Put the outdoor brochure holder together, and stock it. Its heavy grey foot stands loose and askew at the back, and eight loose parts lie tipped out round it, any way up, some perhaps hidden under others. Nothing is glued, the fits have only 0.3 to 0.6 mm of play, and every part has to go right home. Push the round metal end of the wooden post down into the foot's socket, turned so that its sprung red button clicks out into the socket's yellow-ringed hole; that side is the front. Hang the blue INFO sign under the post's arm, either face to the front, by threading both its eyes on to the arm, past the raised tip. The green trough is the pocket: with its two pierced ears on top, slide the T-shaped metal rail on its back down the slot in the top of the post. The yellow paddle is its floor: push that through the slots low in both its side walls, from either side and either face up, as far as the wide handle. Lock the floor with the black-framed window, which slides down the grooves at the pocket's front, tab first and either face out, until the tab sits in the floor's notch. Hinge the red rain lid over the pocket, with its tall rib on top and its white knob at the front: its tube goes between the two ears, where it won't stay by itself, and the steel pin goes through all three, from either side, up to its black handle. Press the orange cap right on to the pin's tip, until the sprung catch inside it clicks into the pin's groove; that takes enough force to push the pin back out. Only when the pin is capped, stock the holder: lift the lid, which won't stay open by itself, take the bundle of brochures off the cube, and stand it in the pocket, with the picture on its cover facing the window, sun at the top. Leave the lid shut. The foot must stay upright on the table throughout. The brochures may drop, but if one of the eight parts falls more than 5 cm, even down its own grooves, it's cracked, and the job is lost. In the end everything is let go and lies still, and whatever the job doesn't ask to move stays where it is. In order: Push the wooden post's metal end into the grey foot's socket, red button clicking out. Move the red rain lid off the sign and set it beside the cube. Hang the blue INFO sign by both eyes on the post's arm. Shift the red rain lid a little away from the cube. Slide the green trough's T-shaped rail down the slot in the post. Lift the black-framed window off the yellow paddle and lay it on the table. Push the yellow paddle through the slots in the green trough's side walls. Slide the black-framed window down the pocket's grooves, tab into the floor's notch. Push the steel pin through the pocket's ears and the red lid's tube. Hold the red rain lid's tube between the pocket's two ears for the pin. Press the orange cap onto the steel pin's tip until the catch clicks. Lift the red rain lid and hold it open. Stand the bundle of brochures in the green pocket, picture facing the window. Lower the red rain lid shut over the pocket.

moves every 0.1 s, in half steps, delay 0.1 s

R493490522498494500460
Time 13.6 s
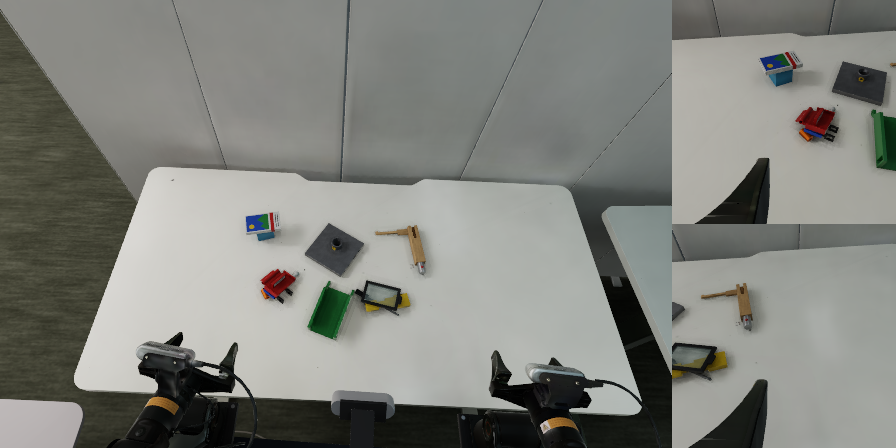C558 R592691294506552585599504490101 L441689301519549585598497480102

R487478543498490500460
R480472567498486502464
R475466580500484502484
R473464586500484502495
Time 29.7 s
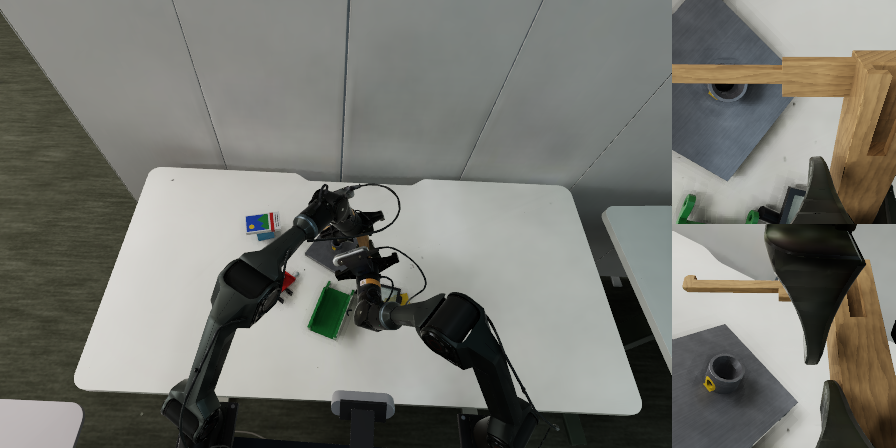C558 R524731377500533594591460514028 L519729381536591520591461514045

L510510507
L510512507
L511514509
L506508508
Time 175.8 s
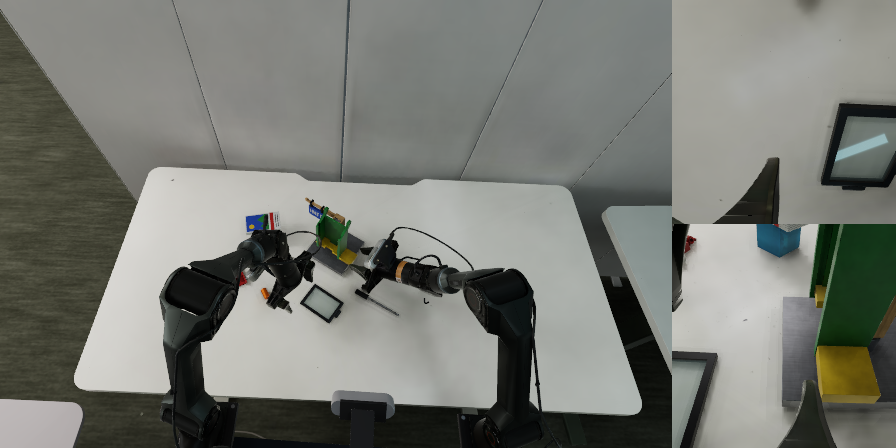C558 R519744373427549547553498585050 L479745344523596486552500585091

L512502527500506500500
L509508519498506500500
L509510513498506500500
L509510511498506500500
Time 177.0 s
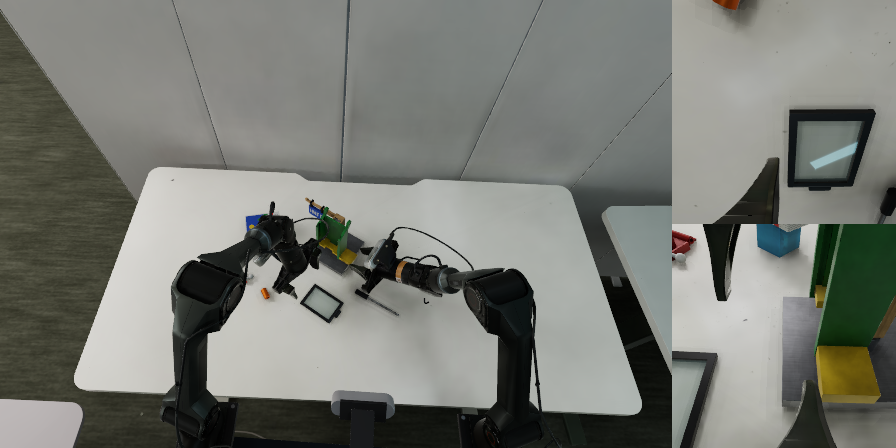C558 R519744373427549547553498585050 L483743353523596487556497583091

L502510496
L502510496
L502508496
L502504498
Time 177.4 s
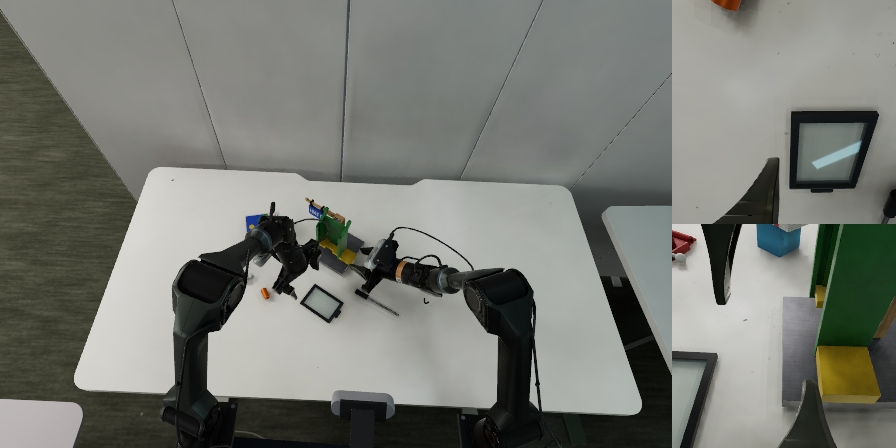C558 R519744373427549547553498585050 L482744353523596487556498583091

hold
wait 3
L508530496
L514558493
L514558493
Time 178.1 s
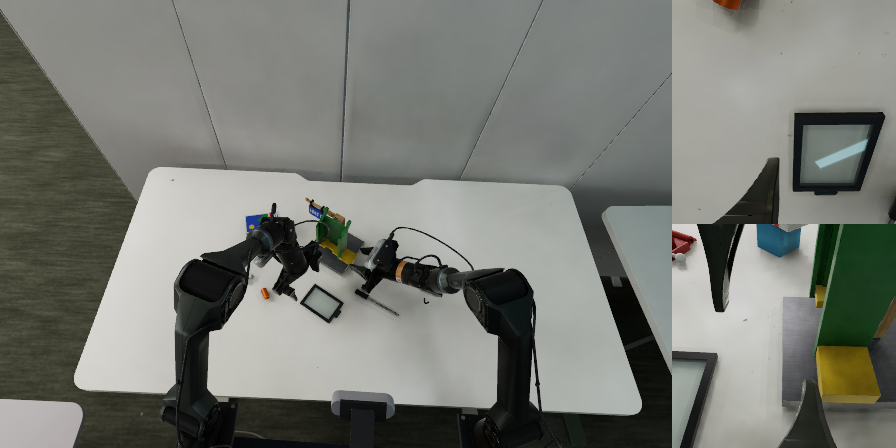C558 R519744373427549547553498585050 L483747352523596485557499582091

L512556493
L512554493500498502500
L510548493
L508542494
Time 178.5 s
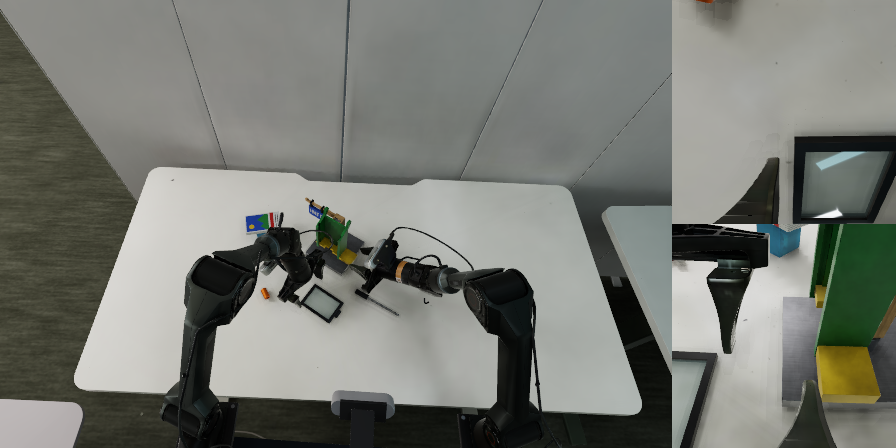C558 R519744373427549547553498585050 L485756351522596485557499582091

L504524496
L502512498
L500506498
L498504498
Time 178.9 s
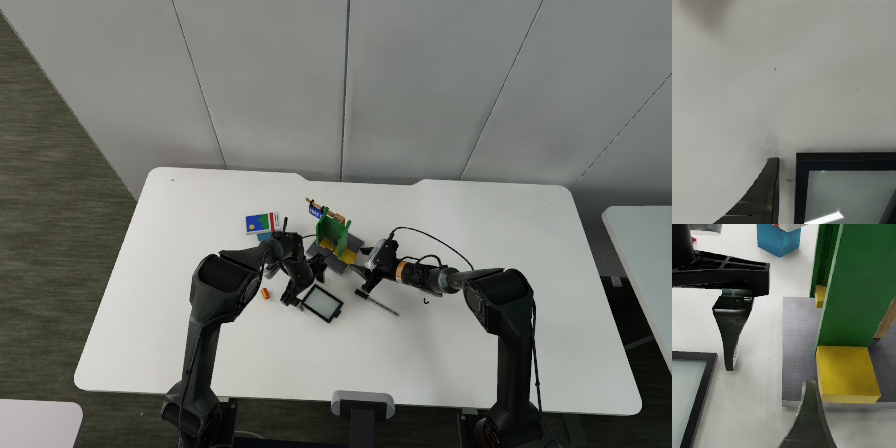C558 R519744373427549547553498585050 L486759351522596485557500582091

L498504498502498500460
L498506498500498500460
L500504500500498500460
L500502500500500500460
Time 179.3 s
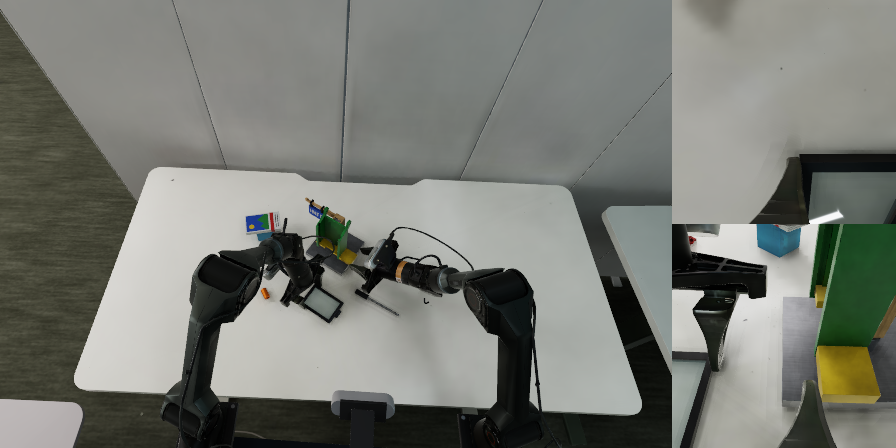C558 R519744373427549547553498585050 L486760350522596485557500582069

L500502500500500500460
L500502500500500500460
L500468500
L500436498
L500440502
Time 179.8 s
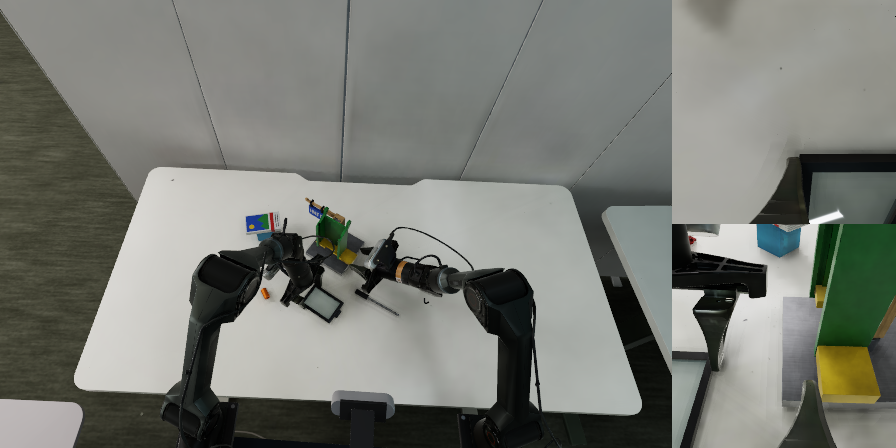C558 R519744373427549547553498585050 L486759350522596485557500582069

L498456500
L498476504
L500482504
L500482504
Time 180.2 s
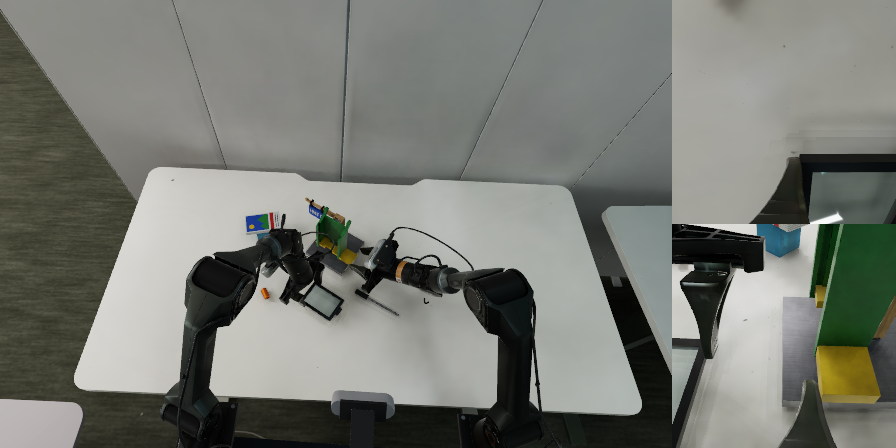C558 R519744373427549547553498585050 L486754350522596485557500582069

L500482504
L500484506
L500490504
L500496502
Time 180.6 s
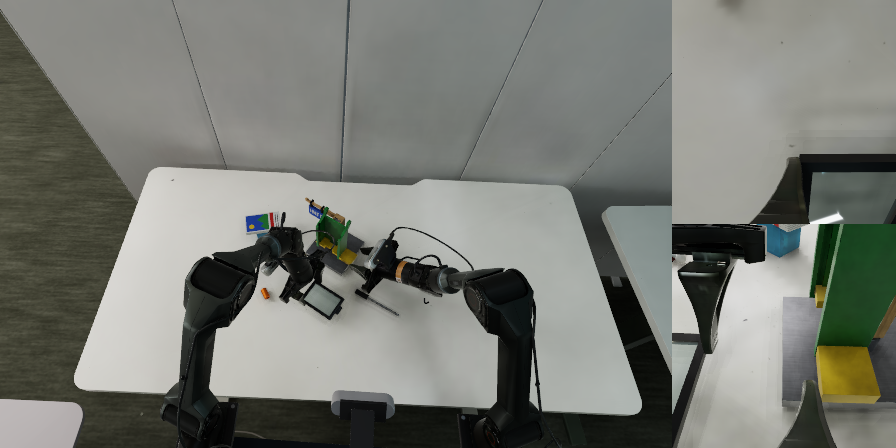C558 R519744373427549547553498585050 L486752350522596485557500582069

hold
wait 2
R517476511499502508500 L500496504506502498490
R531454522499506516500 L503492508510506497490
R540438530497508522500 L503492512512508497490
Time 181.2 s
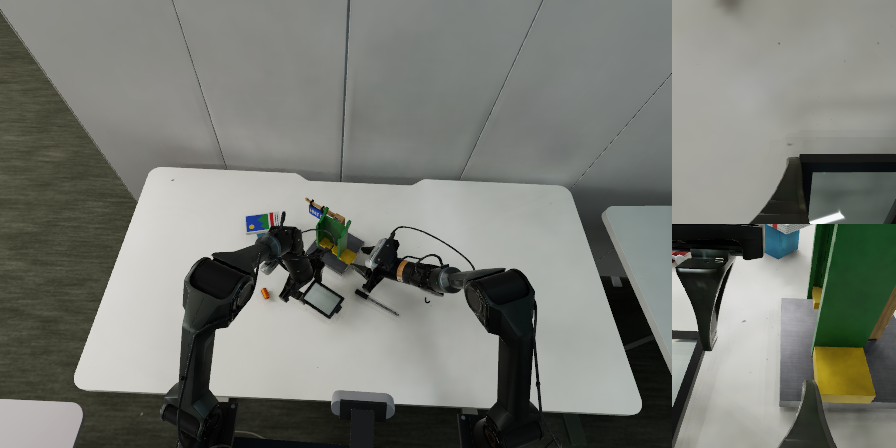C558 R521742374426548547554499584050 L486751350522596486557499582069

R546432527498508524500 L503490516518514497490
R548430525498506524500 L501486520524518498490
R546434523497506522500 L503484522526518498490
R549434517495504522500 L502482526528518498490
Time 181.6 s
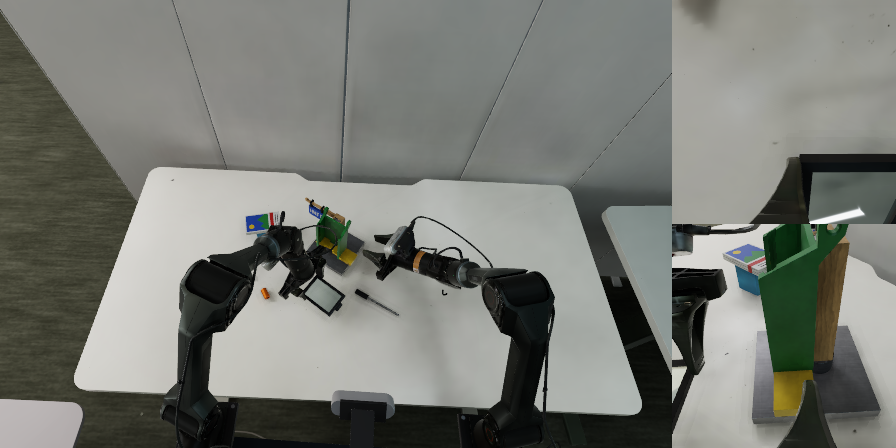C558 R529732379423539551557507582050 L487749353523597493562491578069

R551430515495504522500 L502480528528520498490
R551432513497504522500 L502480526528520498490
R531454510499502514500 L502472532532522500490
R512476507501500508500 L500466538538524500490
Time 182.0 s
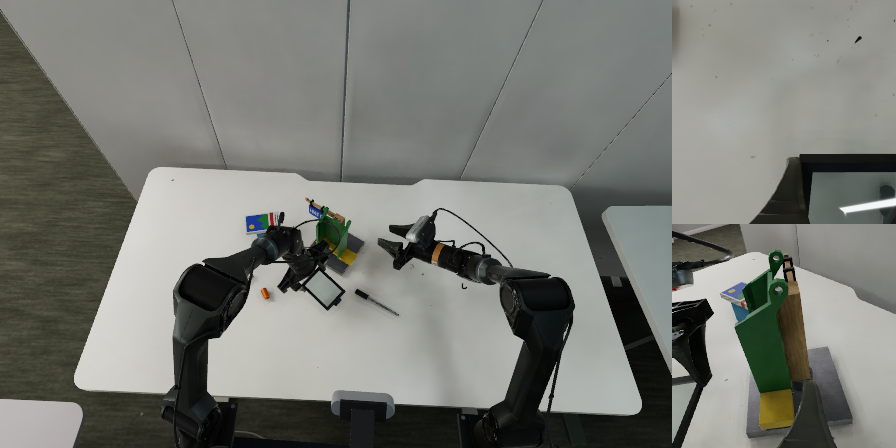C558 R537722381421531552559516579050 L487745357525597505570479569069

R502490506 L501458544542526499490
R498492504 L501456546544526501490
R496494504 L501452546544524503490
R496494504 L499450546544524503490
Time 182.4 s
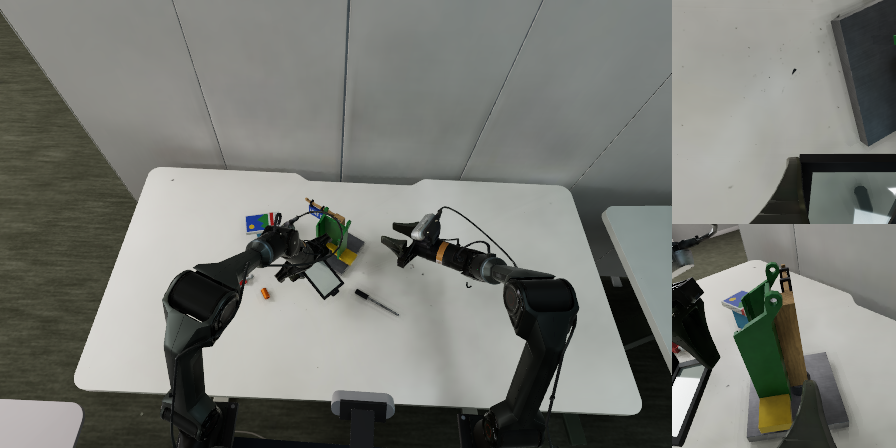C558 R538721381420530552558517579050 L488738364527594522578465553069

R498496504 L499446546546524503490
L499444546546524505490
L497440548547522507490
L493438547547522507490
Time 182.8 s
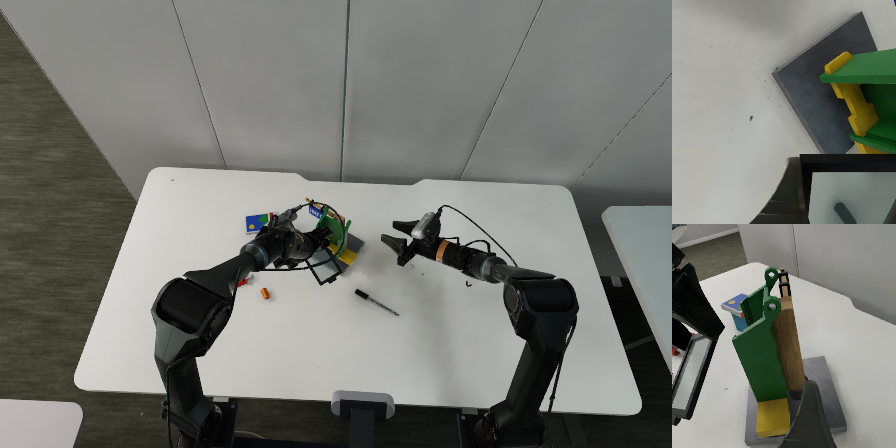C558 R538720382420529552558517580050 L488730371530587540584456533069

L495436544547522507490
L495434542547520509490
L495434540547518509490
L492432539549518511490
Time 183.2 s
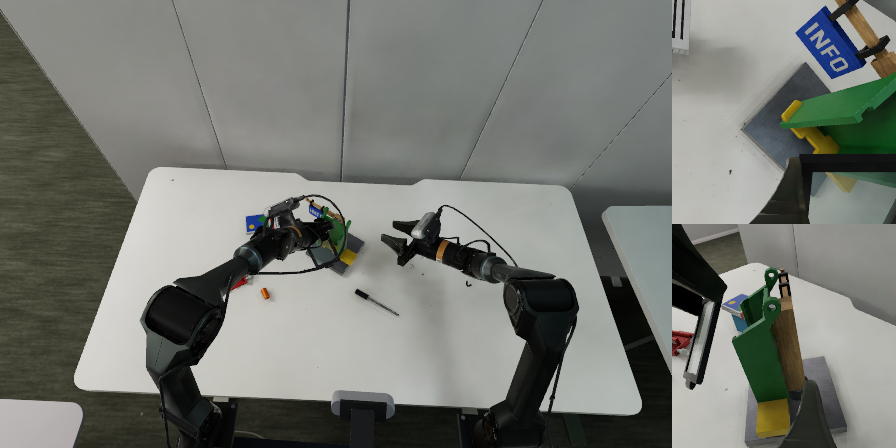C558 R538720382420529552558517580050 L488720378533577555588454512069

L494430534549520511490
L494428532549518511490
L496428530549518513490
L496428528549516511490
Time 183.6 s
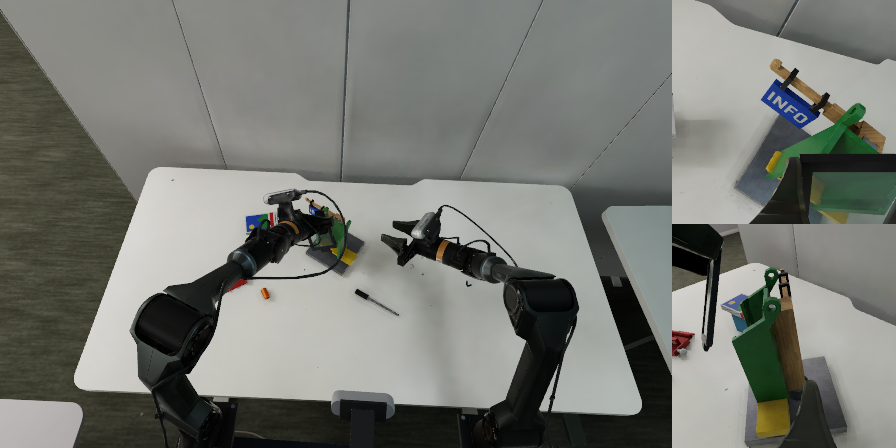C558 R538720382420529552558517580050 L488709383536563569591459490069

L497430522549516513490
L499430518549516515490
L505434512549518515490
L509438509549518515490
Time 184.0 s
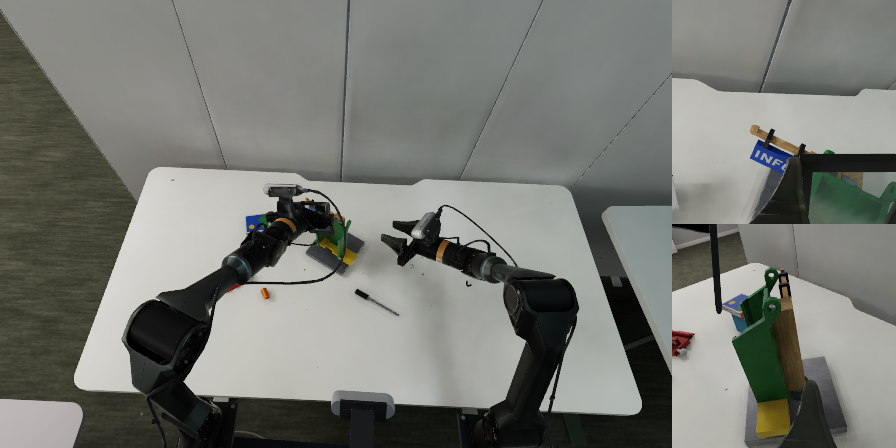C558 R538720382420529552558517580050 L488699386539548579591470472069

L516448501547520515490
L520458497547520517490
L527482488541522517490
L533500482533520514490
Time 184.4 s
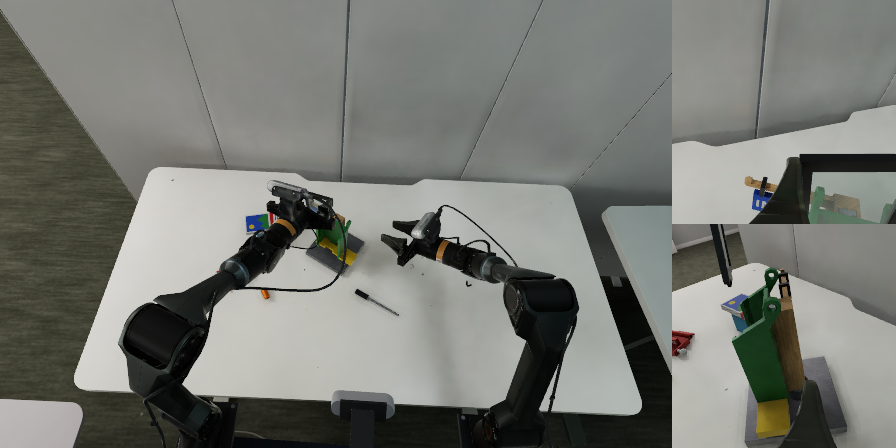C558 R538720382420529552558517580050 L490692387545533583589486457069

L535512480525520512490
L525514486517512509490
L517520491510508505490
L514522493506506504490
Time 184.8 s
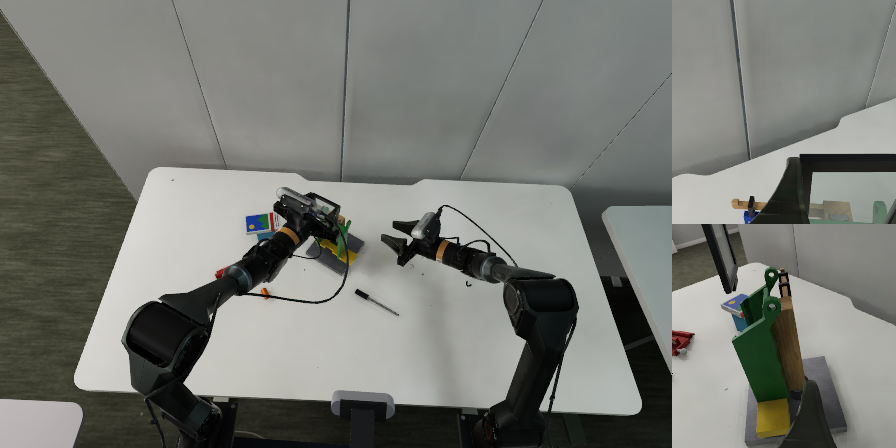C558 R538720382420529552558517580050 L495692384551526582585498448069

L512524495504506502490
L510522495504506502490
L512522495504504502490
L508516497
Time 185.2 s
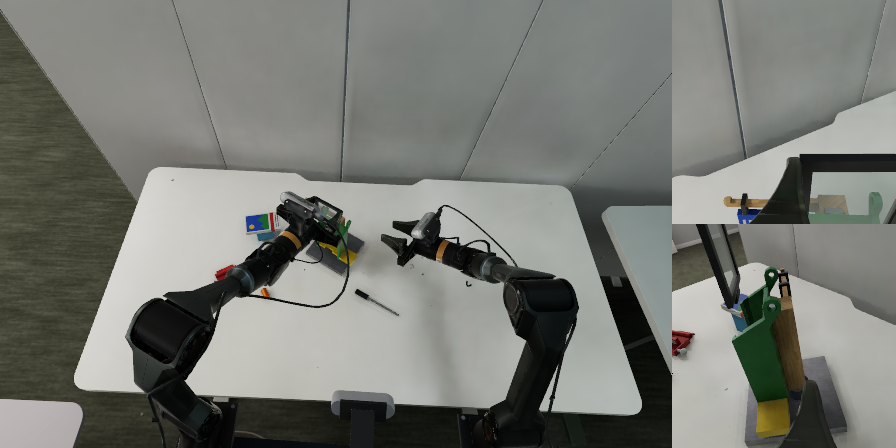C558 R538720382420529552558517580050 L496695383553525581584499446069

L506514500
L502514502
L500514502
L500516502
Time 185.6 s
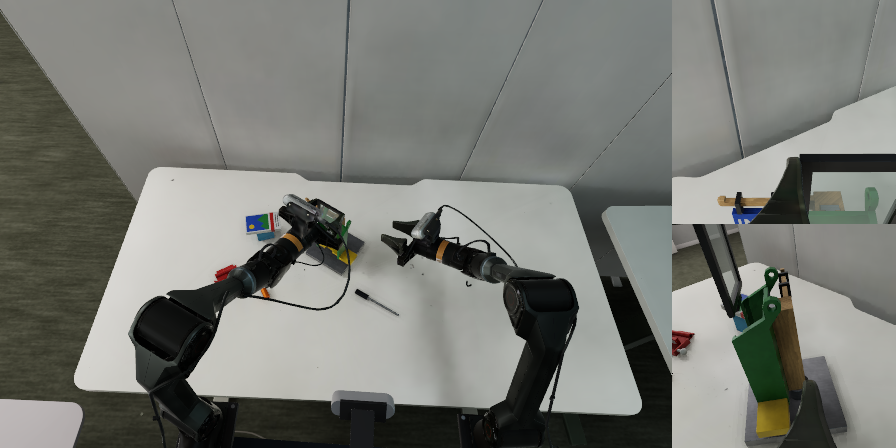C558 R538720382420529552558517580050 L497696382554525580583501444069

L500512502
L500510502
L500508502
L498506502
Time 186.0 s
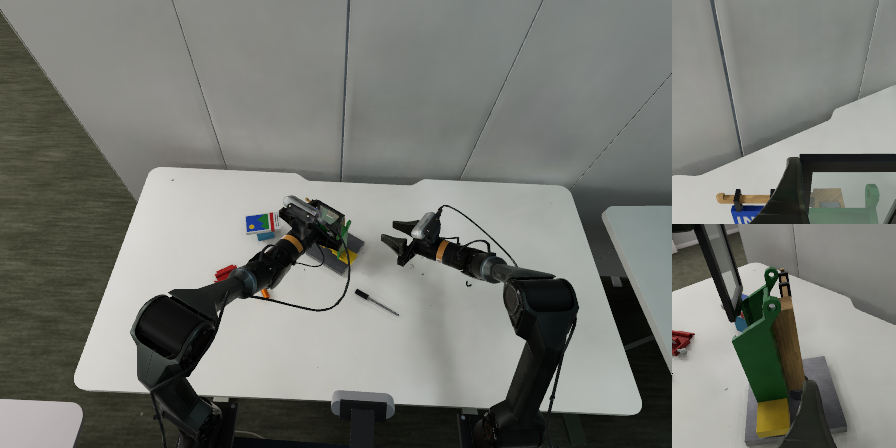C558 R538720382420529552558517580050 L497697382554525580583501444069

L498506504
L500506504
L498506502
L498504502
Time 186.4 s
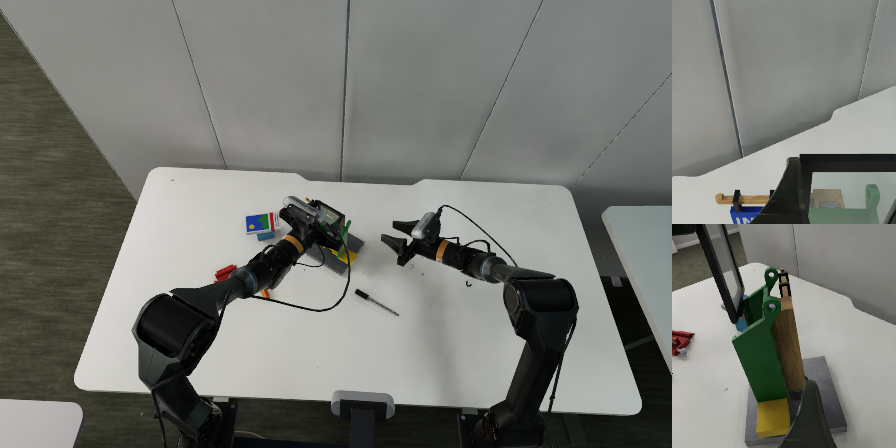C558 R538720382420529552558517580050 L498698382554525580583501444069

hold
hold
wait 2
L498506500
L498510498
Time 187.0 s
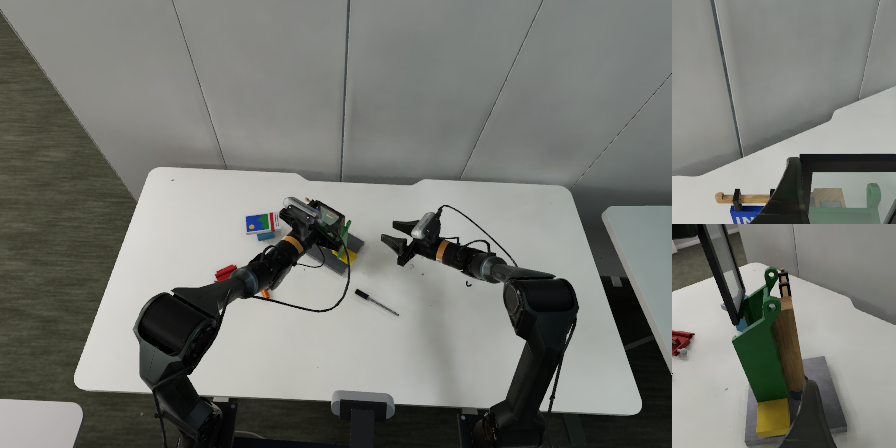C558 R538720382420529552558517580050 L497698382554524581583501444069

L498512496
L498508498
L498504500
L498504500
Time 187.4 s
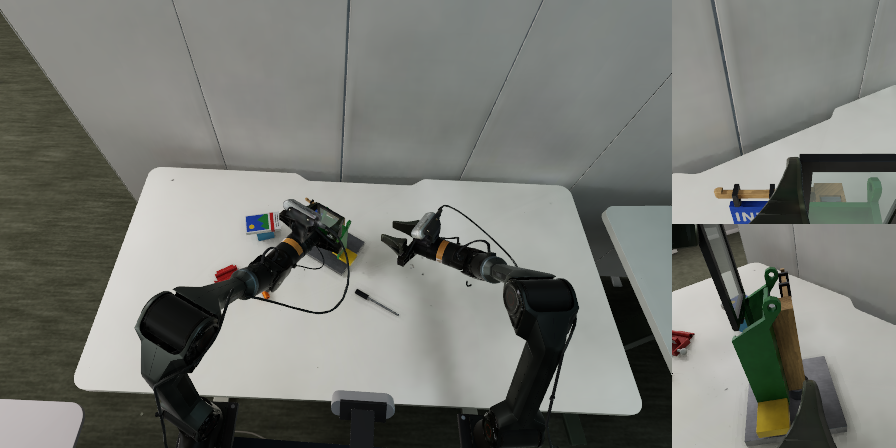C558 R538720382420529552558517580050 L497700382554524581583501444069

L500506500
L500508500
L500508500
L498508500
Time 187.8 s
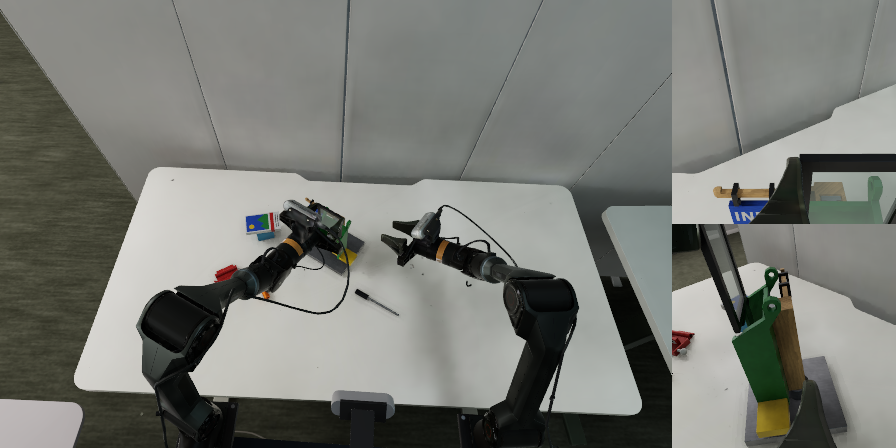C558 R538720382420529552558517580050 L497701382554524581583501444069

L498508500
L500510500
L500510500
L500510502
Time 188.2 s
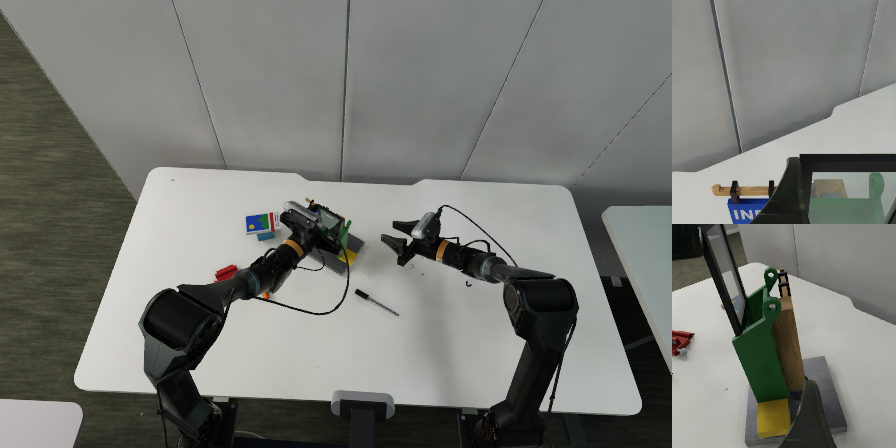C558 R538720382420529552558517580050 L497702382554524581583501444069

L500512502
L500508502
L500504500
hold
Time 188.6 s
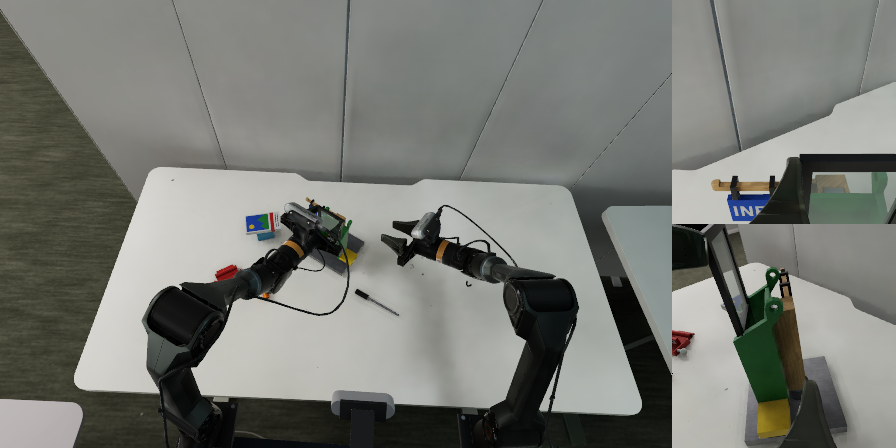C558 R538720382420529552558517580050 L498703382554524581583501444069

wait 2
L500506500
L502512502500498502490
L502514502
L502516500
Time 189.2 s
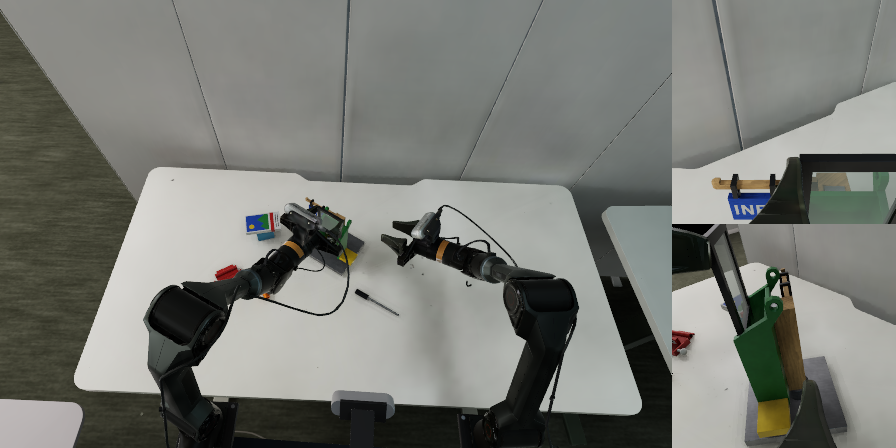C558 R538720382420529552558517580050 L497704382553524581583501445069

L504516498
L504518498
L504514498
L502512500
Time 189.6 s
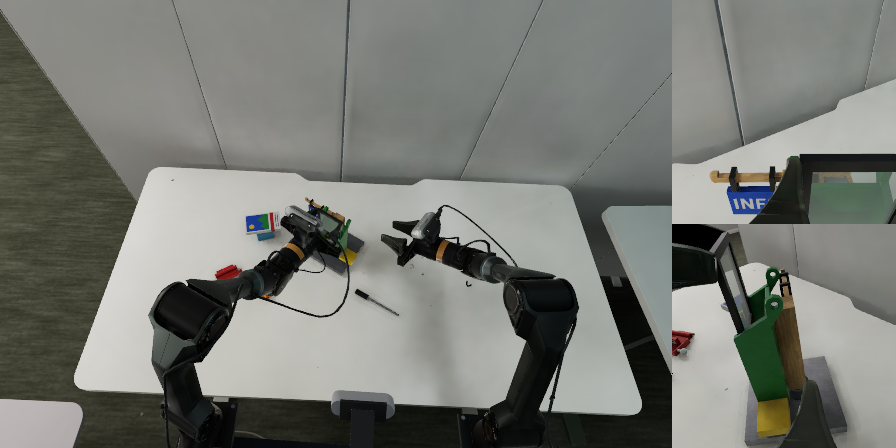C558 R538720382420529552558517580050 L497707383553525581584501445069

L502514500
L500516500
L500514500
L500514500
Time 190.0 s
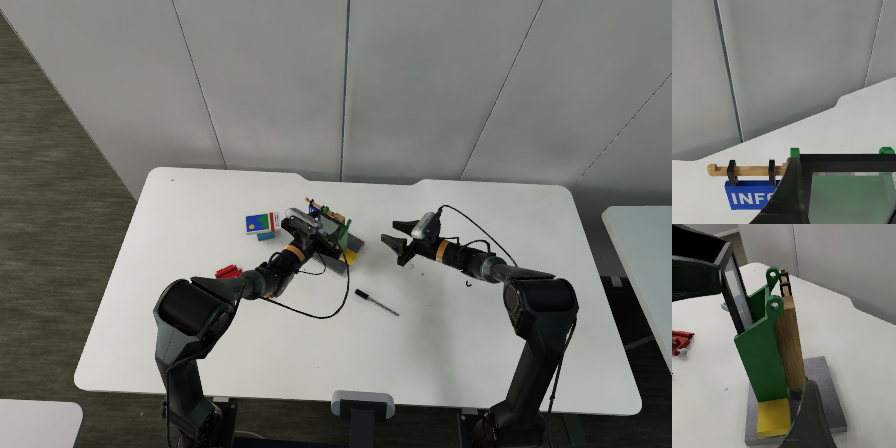C558 R538720382420529552558517580050 L497709382553525581584501445069

L502514500
L502516500
L500512500
L500512500
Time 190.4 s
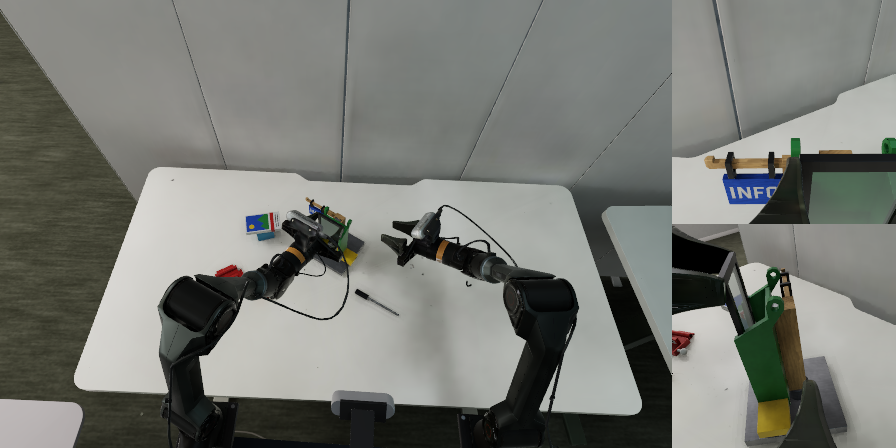C558 R538720382420529552558517580050 L498712382553525581584501445069

L500514500
L500516500
L500514500
L500520500
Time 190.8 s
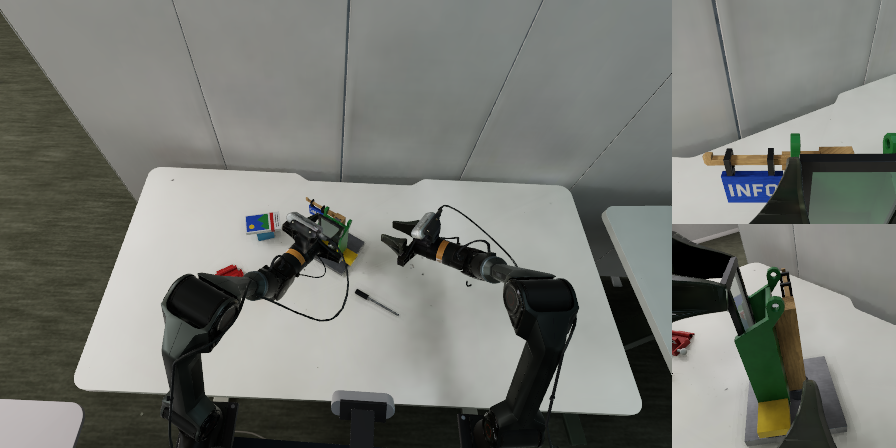C558 R538720382420529552558517580050 L498713383553524581583501445069

L500526500
L500526500
L500516500
L498514500
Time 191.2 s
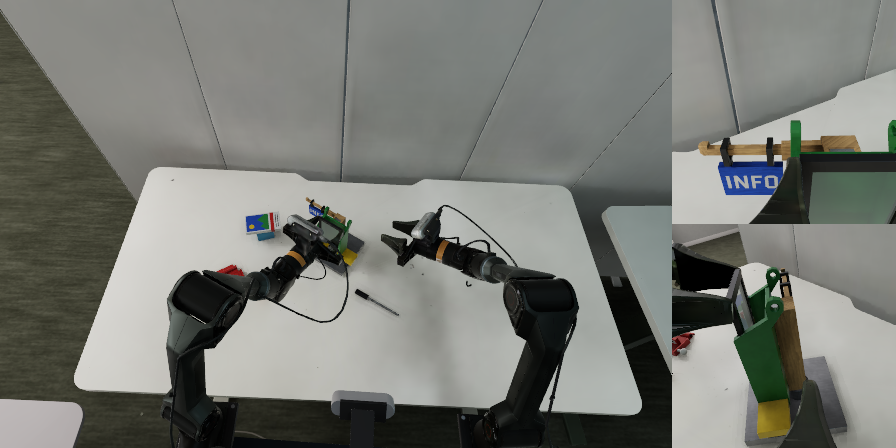C558 R538720382420529552558517580050 L498716383553524581583501445069

L498516500
L500518500
L500514498
L498510498
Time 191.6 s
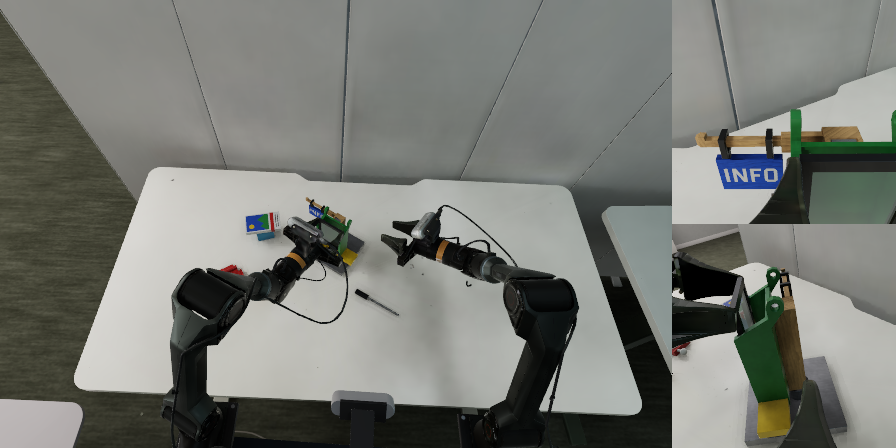C558 R538720382420529552558517580050 L498719383553524581583501445069

L498506498
L500506500
L500504500
L500504500
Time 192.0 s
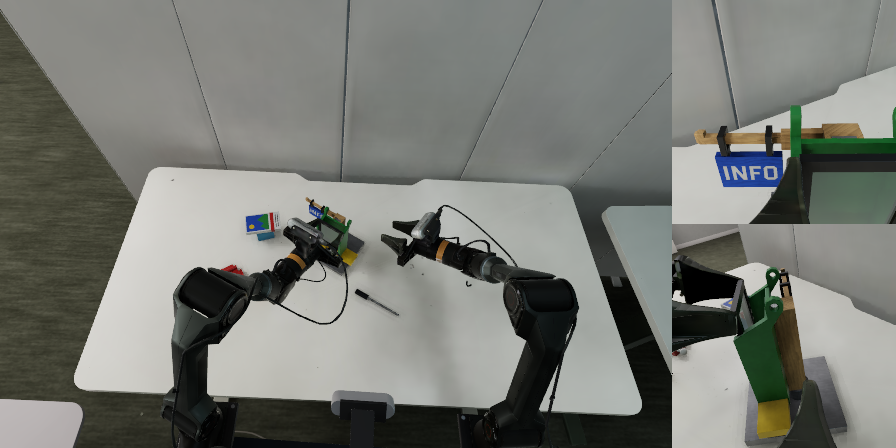C558 R538720382420529552558517580050 L498719383553524581583501445069

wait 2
L500502500498500502515
L500504500498500502515
L498502500498500502512
L500502500
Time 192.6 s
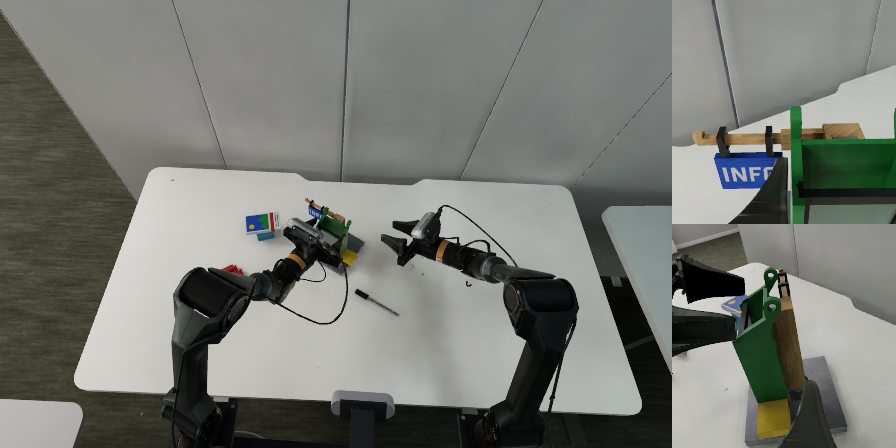C558 R538720382420529552558517580050 L498719383553524581583502445082

hold
hold
L491494489
L485490477
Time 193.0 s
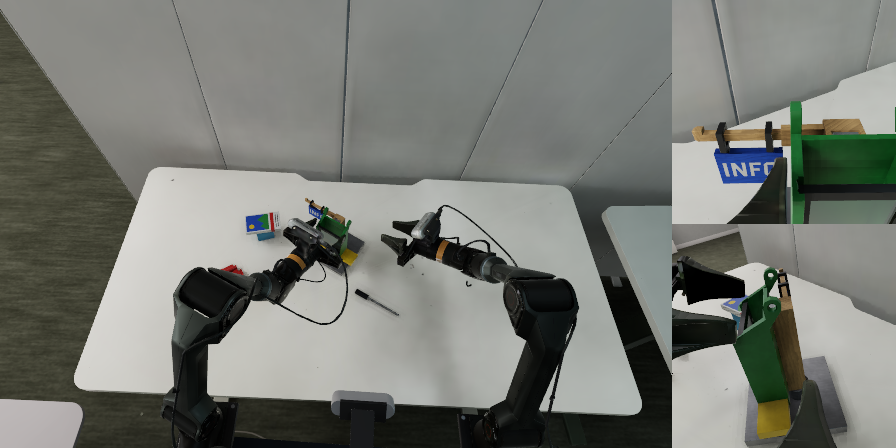C558 R538720382420529552558517580050 L498720382553526581583502445083

L487490477
L487486479
L487484481
L487484481
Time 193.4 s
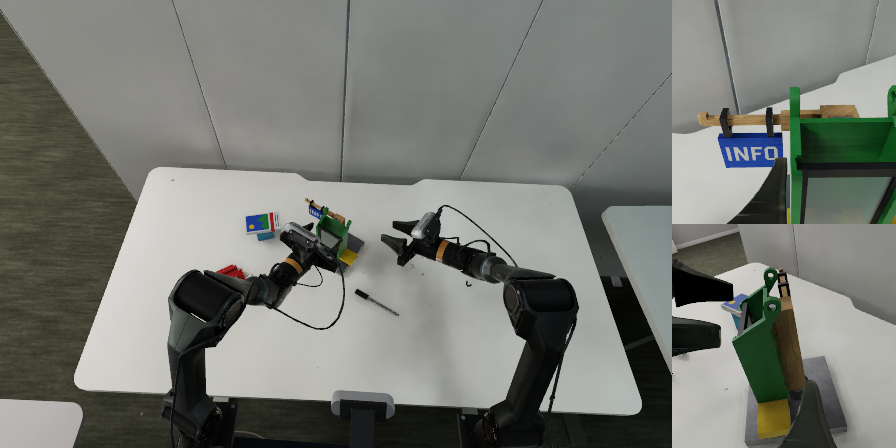C558 R538720382420529552558517580050 L495720379553528580583501445083

L489482483
L491482483
L491484483
L491484483
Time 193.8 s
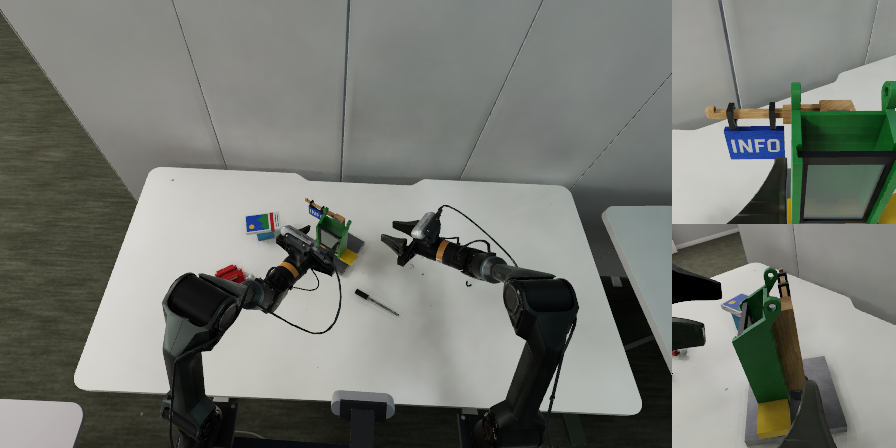C558 R538720382420529552558517580050 L494719376552527581584501445083

L493486486
L497486492
L500488494
L500488496
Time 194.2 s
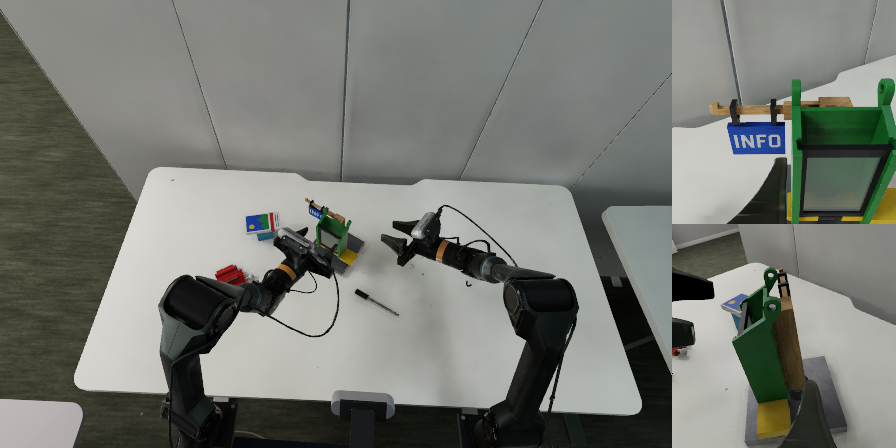C558 R538720382420529552558517580050 L492719375552527581584501445083

L500488496
L500488496
L502492496
L502496498
hold
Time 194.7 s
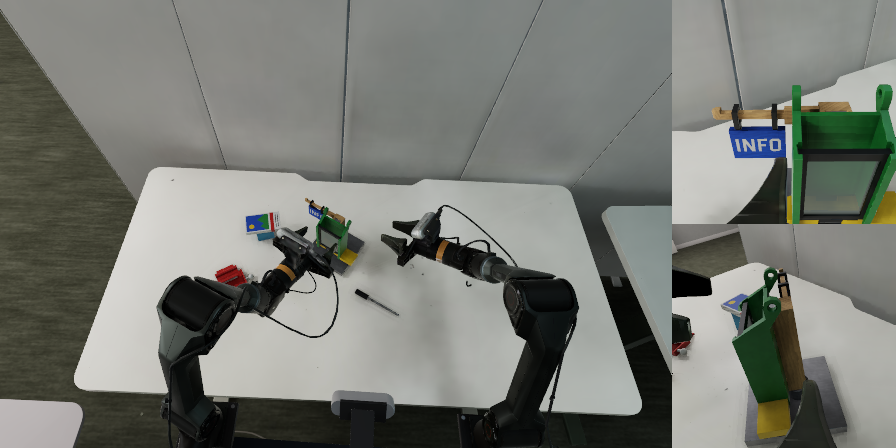C558 R538720382420529552558517580050 L492718375552526581584501446083

hold
hold
R519476511506510494500 L514490499502506506460
R535454520511522487500 L526480498505510510460
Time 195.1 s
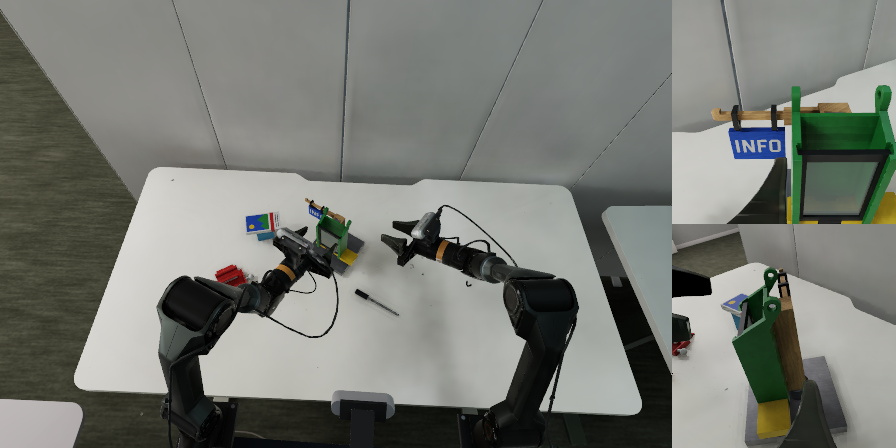C558 R538720382420529552558517580050 L492717375553525581584502445075

R535458518509520487500 L524484500505510510460
R547448519511526485500 L542470499507516518471
R557442516511530483500 L560456498510522525484
R567434514513536481500 L572452497512526531495
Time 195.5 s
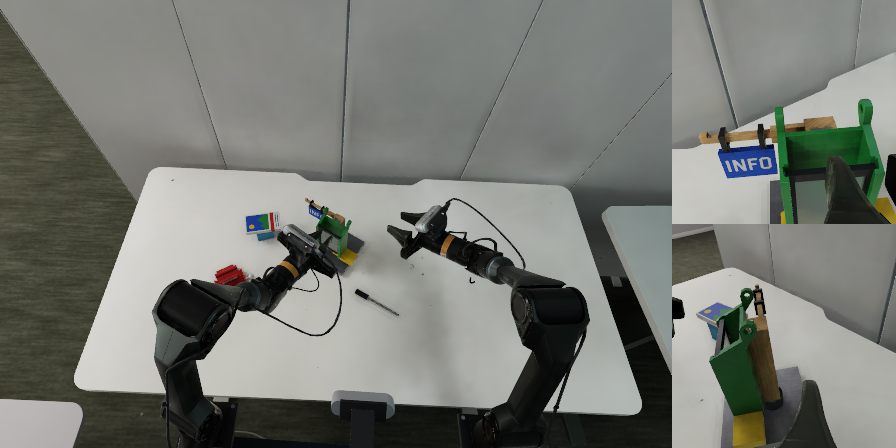C558 R543712385428531562567508574050 L497713374556526578579509440023

R571430512513536483500 L574456495510526533500
R561448506509530485500 L558472496508518528500
R540474503503518492500 L560482492504518532500
R524494500500510494500 L565486490504520536500
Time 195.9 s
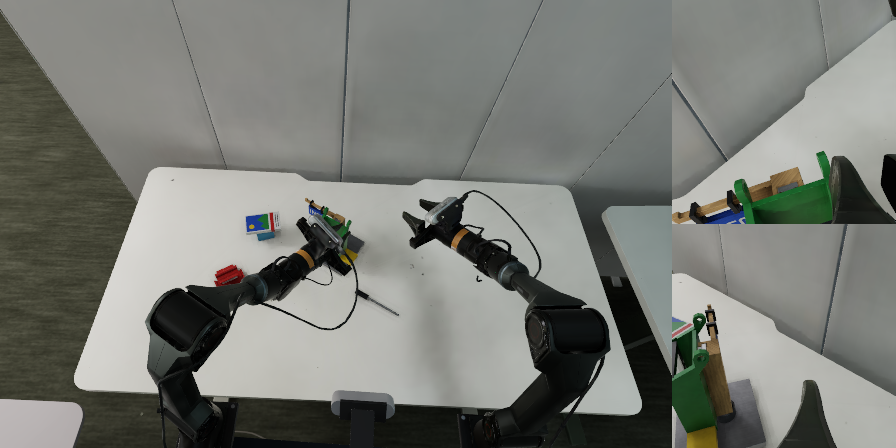C558 R552701387441531575578497563050 L508706374562531572567526431020

R514502499500506496500 L569496486503522542500
R512502497 L569508482501522544500
R510500497 L561526478497520544500
R510500497 L553542477495520546500
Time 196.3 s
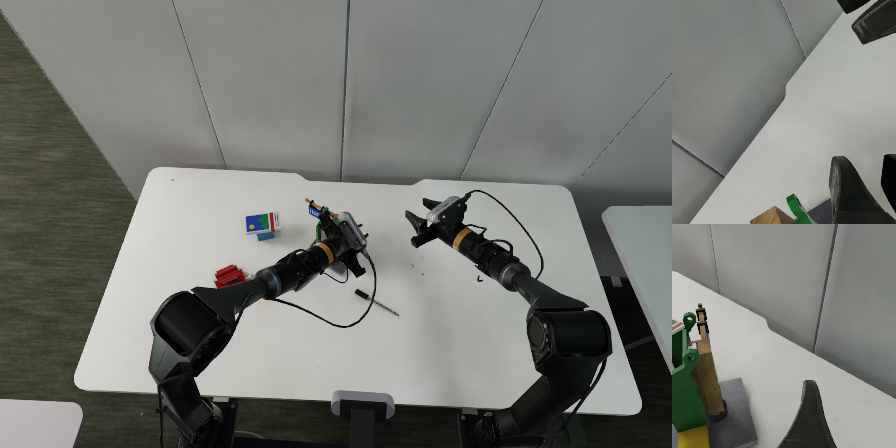C558 R553701387443531576579496561050 L519704372563543565550541424020

R508498497 L544560473493520547500
R506500500 L538566470493520549500
L532568468493520547500
L528570466491520547500
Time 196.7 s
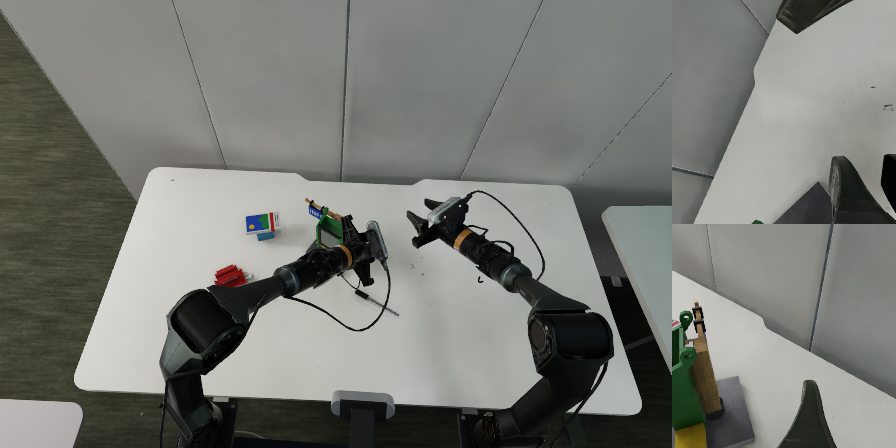C558 R554700386444532577580495560050 L526711367557559557529550419020

L522570465491522547500
L518572463489520545500
L511572459489520545500
L507572459491522545500
